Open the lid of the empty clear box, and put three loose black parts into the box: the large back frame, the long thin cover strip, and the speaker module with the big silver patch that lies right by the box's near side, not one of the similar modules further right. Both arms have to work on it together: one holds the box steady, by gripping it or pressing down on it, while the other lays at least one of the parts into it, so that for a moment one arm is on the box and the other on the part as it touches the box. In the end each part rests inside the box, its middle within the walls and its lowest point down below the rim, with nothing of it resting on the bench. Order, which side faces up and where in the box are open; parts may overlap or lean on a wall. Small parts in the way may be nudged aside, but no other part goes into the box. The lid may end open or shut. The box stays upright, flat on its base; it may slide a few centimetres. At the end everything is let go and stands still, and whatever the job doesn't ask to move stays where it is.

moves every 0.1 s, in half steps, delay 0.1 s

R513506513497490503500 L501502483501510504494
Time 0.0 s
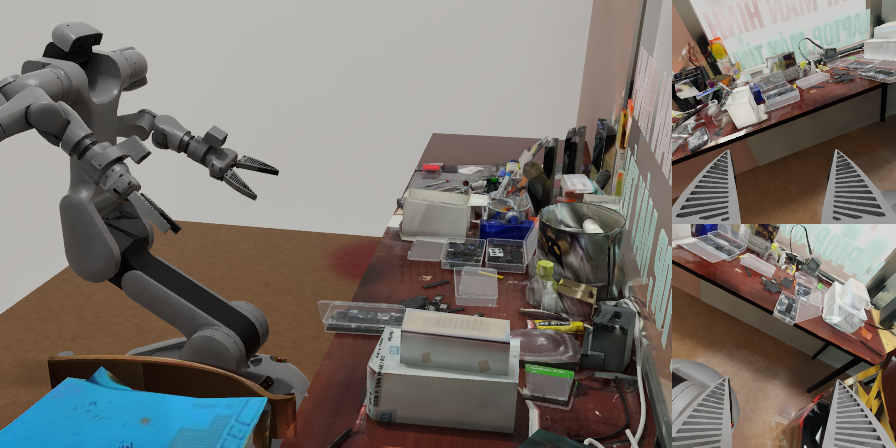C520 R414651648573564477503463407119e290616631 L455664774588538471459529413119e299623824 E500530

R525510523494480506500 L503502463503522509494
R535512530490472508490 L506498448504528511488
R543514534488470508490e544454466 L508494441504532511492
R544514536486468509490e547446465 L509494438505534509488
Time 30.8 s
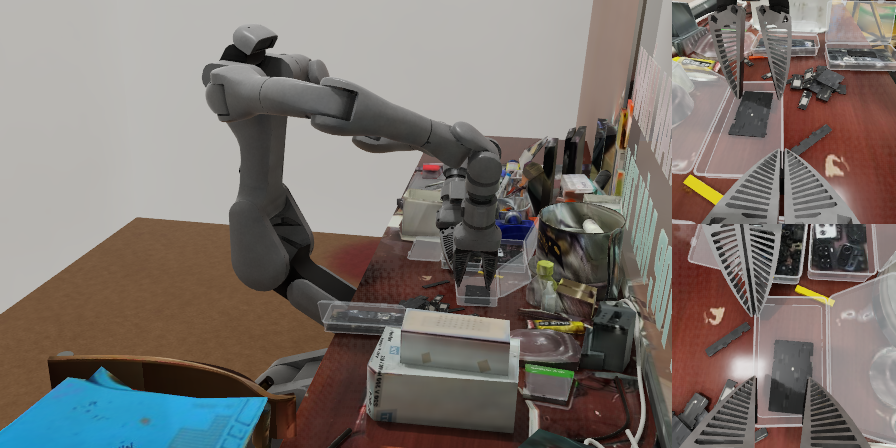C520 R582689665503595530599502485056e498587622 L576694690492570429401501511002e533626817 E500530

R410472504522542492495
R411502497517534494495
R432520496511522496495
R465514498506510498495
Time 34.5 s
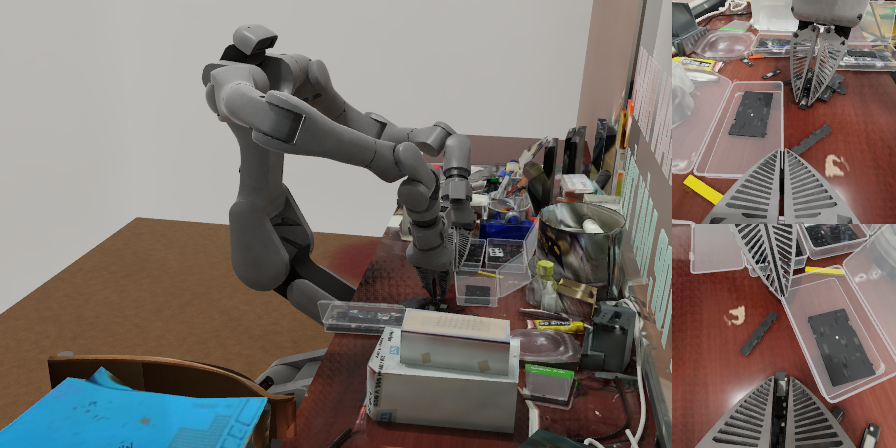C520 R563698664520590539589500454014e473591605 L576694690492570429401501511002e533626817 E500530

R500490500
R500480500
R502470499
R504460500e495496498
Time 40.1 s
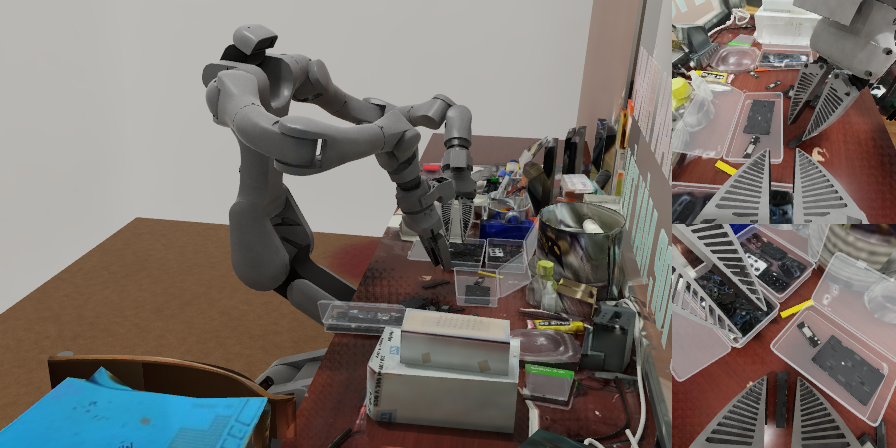C520 R568688686537590522550501413032e483604613 L577677701492570429401501512029e532616826 E500530

R501496502 L501494497
L502496499
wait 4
R500514500500500500495
R499526498500500500495
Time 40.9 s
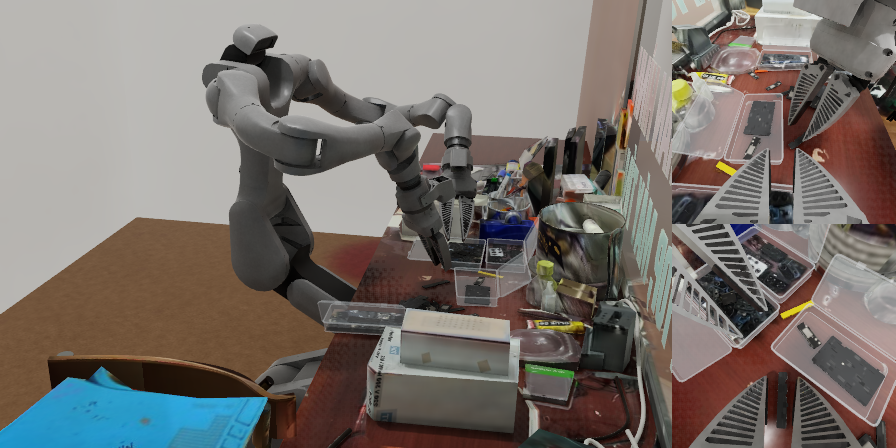C520 R568688686537590522550501413031e483604613 L577677701492570429401501512029e532616826 E500530

R497534499500500500495
R495538498
R495534498
R495528498
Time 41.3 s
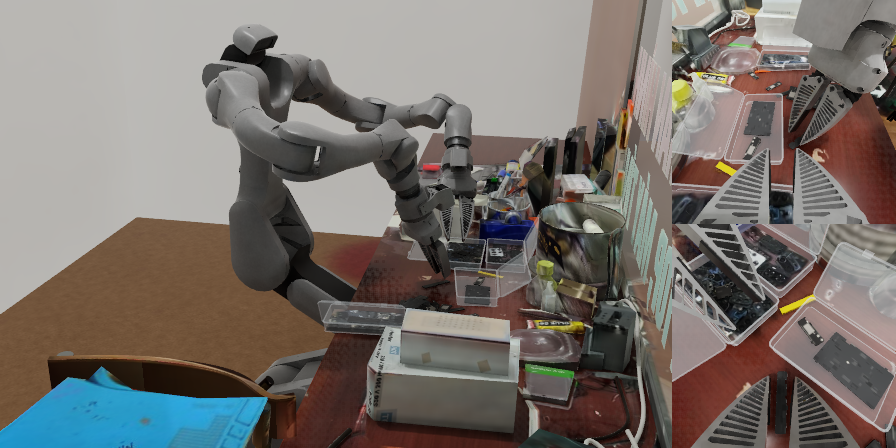C520 R568693686538590522550500413025e482607613 L577677701492570429401501512029e532616826 E500530

R497520499
R497516499
R494514496
R490512495
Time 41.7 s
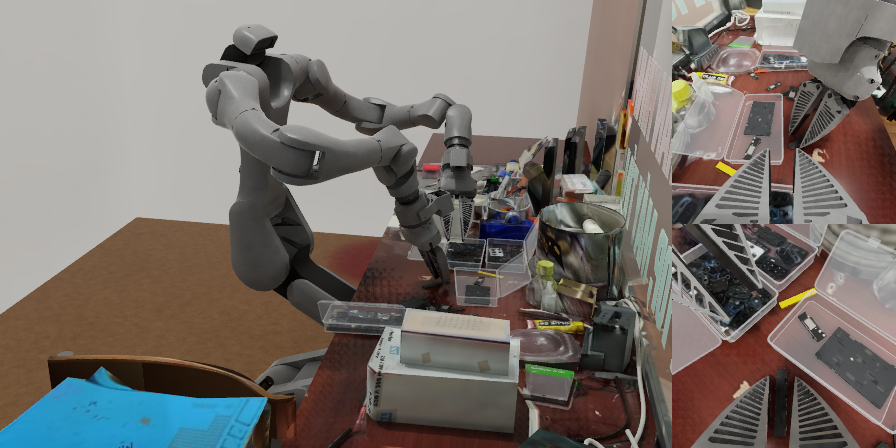C520 R568696685538590522550500413025e481609613 L577677701492570429401501512029e532616826 E500530

R487510494
R488508496
R490506495
R492506496
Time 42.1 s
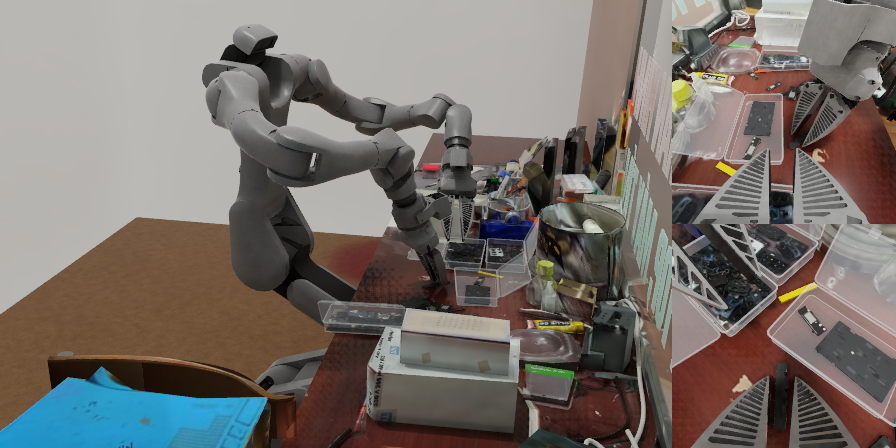C520 R566697684538590522550500413025e480609612 L578677701492570429401501512029e532616826 E500530

R495506498500498500495e494510502
R496504500500498500495e496510501
R492506501501500502495
R496504500499500503495
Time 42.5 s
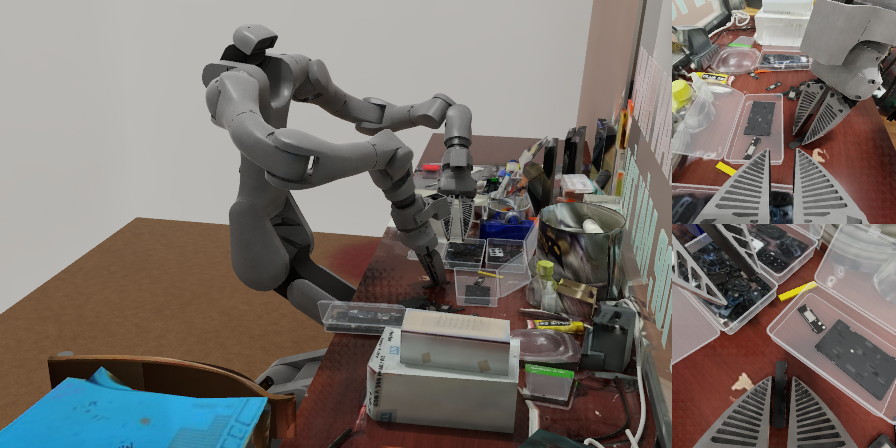C520 R566698684538590522550500413020e479610612 L578677701492570429401501512029e532616826 E500530

R496504500499500503495
R497504499500500500495
R497504499500500500495
R497502499500500500495
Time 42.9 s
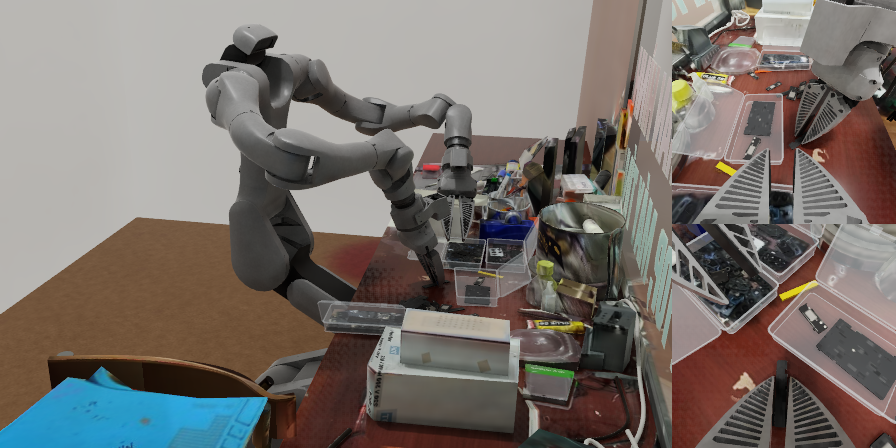C520 R565698684538590522550501413014e479610612 L578677701492570429401501512029e532616826 E500530

R499502498500500500495
R497502499500500500495
hold
hold
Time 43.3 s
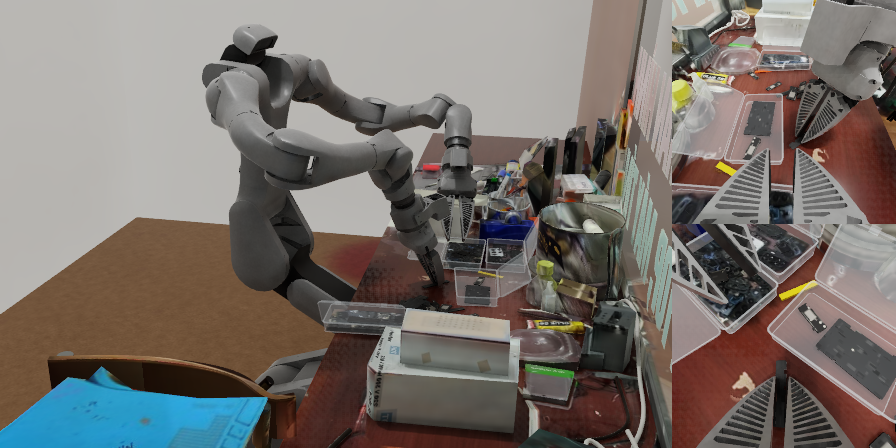C520 R565698684538590522550501413011e478610612 L578677701492570429401501512029e532616826 E500530

R498496501498500501509
R498490501
R500480500
R504470500
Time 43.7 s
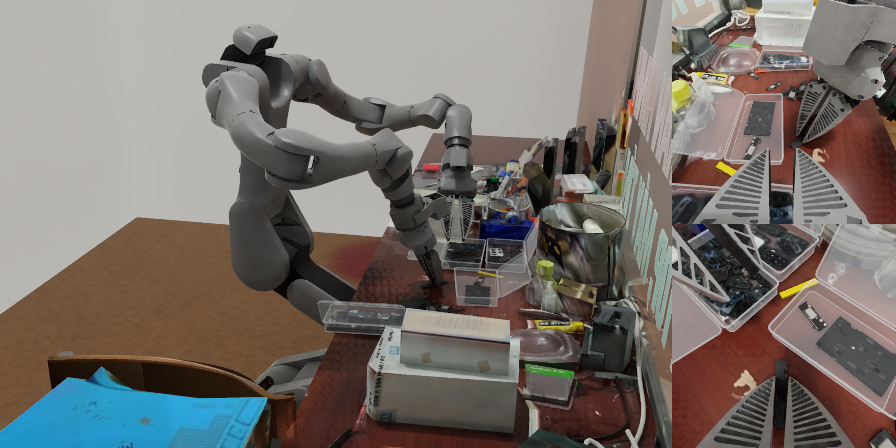C520 R564697684537590522550501413011e479610612 L578677701492570429401501512029e532616826 E500530

R506460500
R508454499
R509456496
R509460496
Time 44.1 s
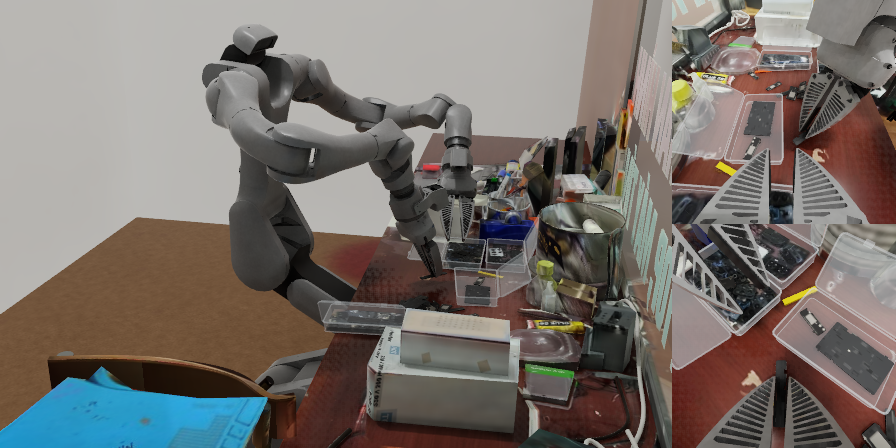C520 R564691684537590522550501413011e480607611 L578677701492570429401501512029e532616826 E500530

R507474497
R507486497
R506492498
R506492498
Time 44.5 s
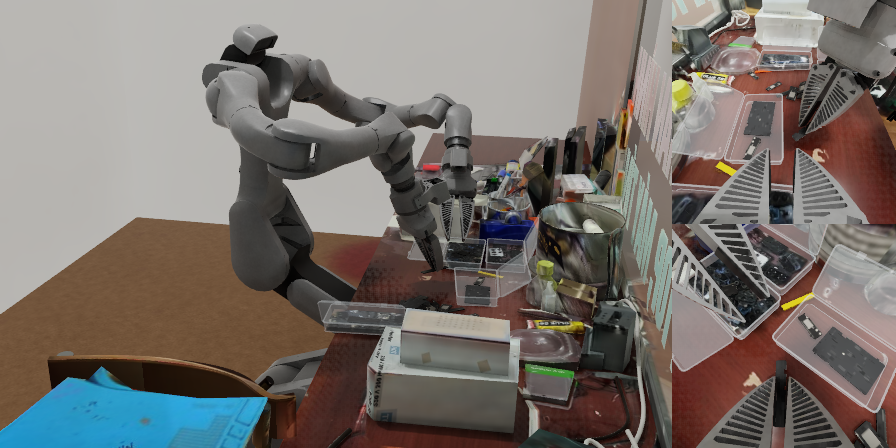C520 R564688684537590522550501413011e480605611 L578677701492570429401501512029e532616826 E500530

R506492498
R506492498
R504494499
R502496499
hold
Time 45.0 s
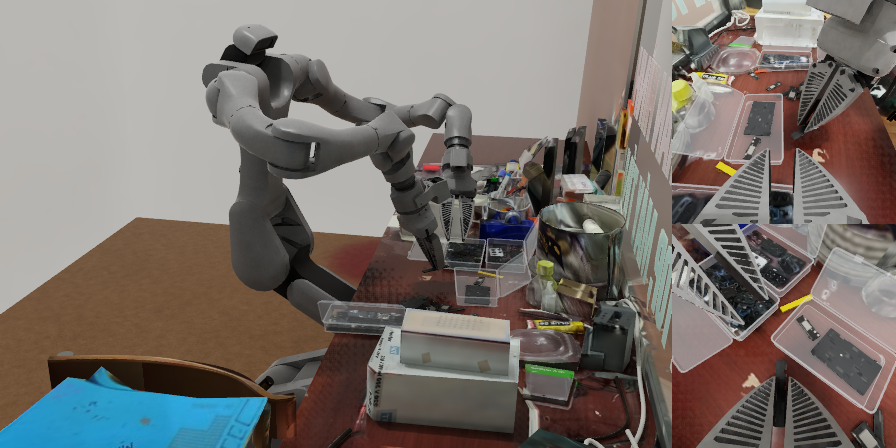C520 R565687684537590522550500413011e480605611 L578677701492570429401501512029e532616826 E500530

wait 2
R527498486
R555498471
R580496457502500499500
R589496454
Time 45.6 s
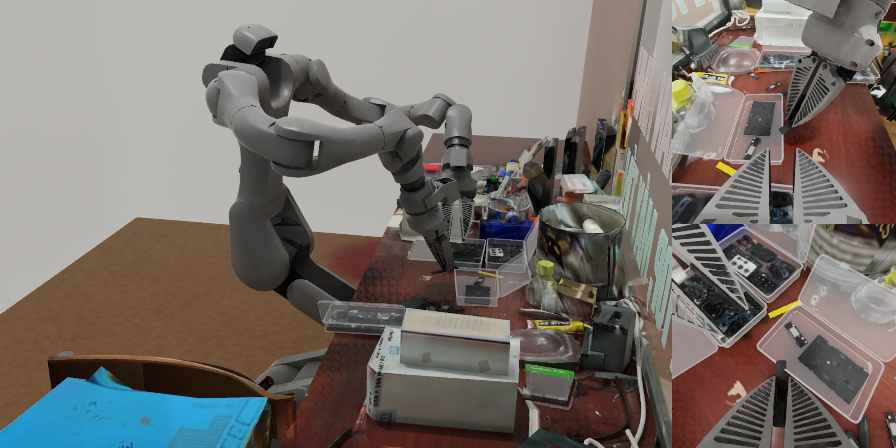C520 R572687680538590522550500413011e483604612 L578677701492570429401501512029e532616826 E500530

R577506460501500497500
R562514470
R534534487
R514550497
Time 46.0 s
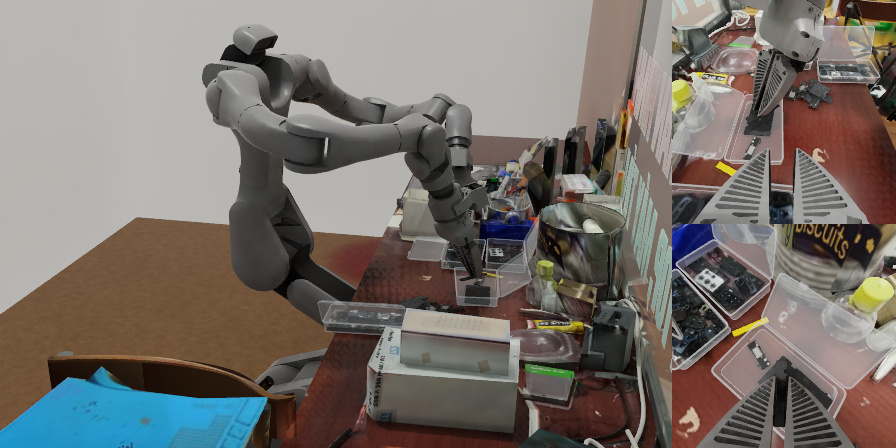C520 R587688672539589522550500413011e488604615 L578677701492570429401501512029e532616826 E500530

R500546504
R495532504
R497522503
R497518503
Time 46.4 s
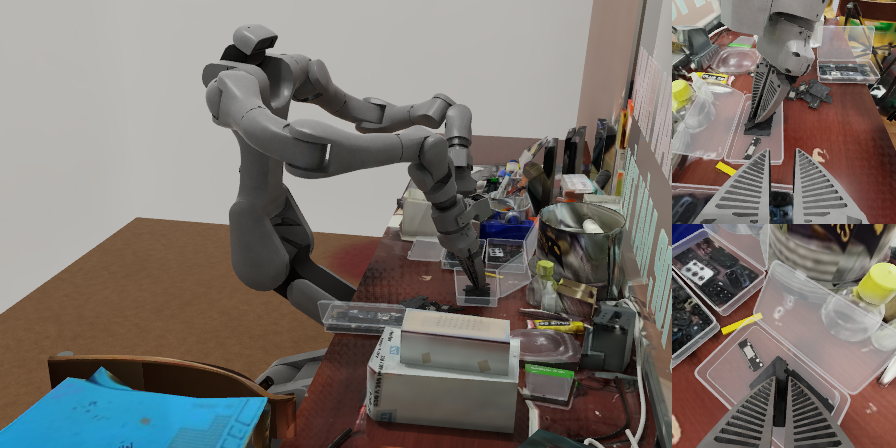C520 R588694671539589522550500413011e488607617 L578677701492570429401501512029e532616826 E500530

R497512503501500502514
R497510503501500502507
R497508503
R495508504
